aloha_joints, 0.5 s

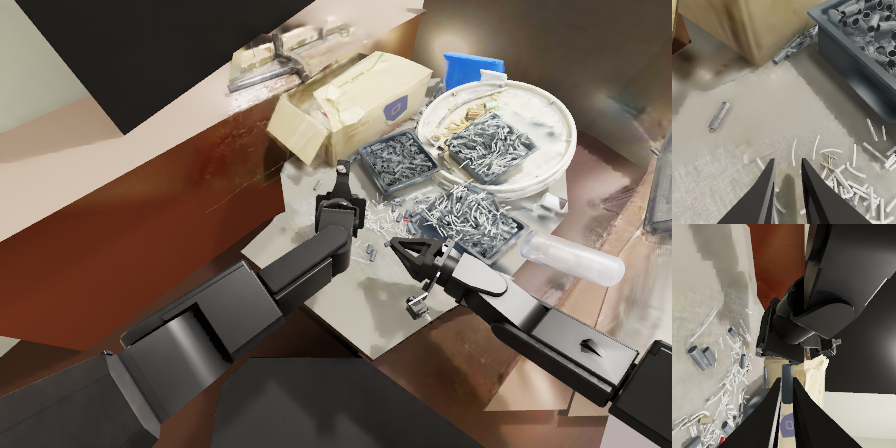R joints -7 36 51 -85 57 -20 -15, 468 -87 96, 58 81 -10, 10 5 99, 8. L joints 23 -3 -55 68 30 42 -28, 612 13 28, 76 -7 -65, -10 -100 0, 20. Torso joints 180. Base. Camera 217 25 602, 50 0 -86, 1 -100 0
[0.409, -0.059, -0.953, 1.192, 0.515, 0.730, -0.486, 0.20, -0.123, 0.627, 0.895, -1.489, 1.002, -0.346, -0.255, 0.08, 0.180, 0.000, 0.000, 0.000]

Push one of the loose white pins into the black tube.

[0.411, -0.057, -0.951, 1.188, 0.517, 0.730, -0.485, 0.21, -0.124, 0.616, 0.881, -1.496, 1.002, -0.346, -0.259, 0.02, 0.180, 0.000, 0.000, 0.000]
